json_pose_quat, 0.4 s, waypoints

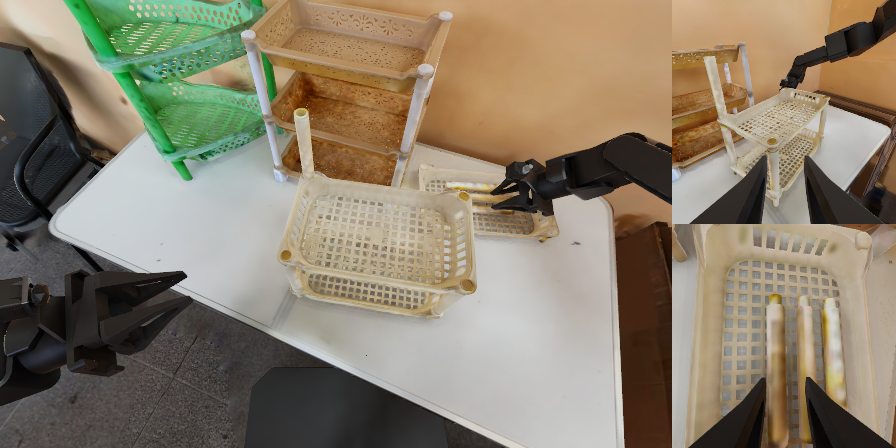R 590 -322 50, 23 54 -81, 97 -10 20, 30. L 321 205 261, 44 -90 -4, -90 -44 0, 29. Base. Camera 219 26 586, 50 0 -87, 0 -100 0
{"right": {"position": [0.590, -0.322, 0.050], "rotation": [0.121, -0.686, -0.660, -0.282], "gripper": 0.030}, "left": {"position": [0.321, 0.205, 0.261], "rotation": [0.367, 0.611, -0.384, 0.587], "gripper": 0.029}, "base": [0.000, 0.000, 0.000]}

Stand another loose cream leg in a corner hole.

{"right": {"position": [0.590, -0.317, 0.035], "rotation": [0.135, -0.676, -0.663, -0.292], "gripper": 0.031}, "base": [0.000, 0.000, 0.001]}
